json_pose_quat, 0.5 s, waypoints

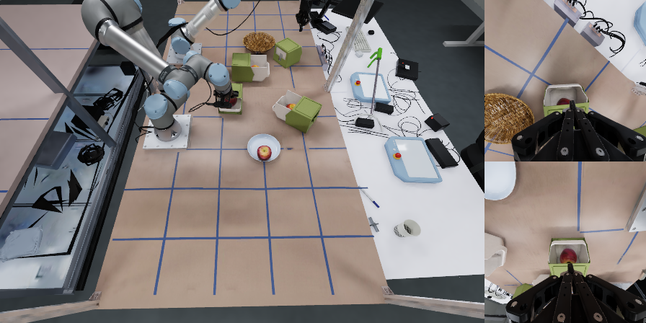R 354 -285 196, 5 50 -87, -100 9 0, 0. L 842 365 195, -2 -18 -98, 58 -80 14, 0. Camera 424 -1133 1005, 0 49 -87, 100 -1 0
{"right": {"position": [0.354, -0.285, 0.196], "rotation": [0.192, -0.652, 0.713, 0.173], "gripper": 0.000}, "left": {"position": [0.842, 0.365, 0.195], "rotation": [0.083, 0.949, 0.304, -0.035], "gripper": 0.000}}

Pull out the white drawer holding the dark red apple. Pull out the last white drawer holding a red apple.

{"right": {"position": [0.357, -0.232, 0.090], "rotation": [0.193, -0.654, 0.709, 0.178]}, "left": {"position": [0.829, 0.344, 0.089], "rotation": [0.114, 0.943, 0.284, -0.134]}}
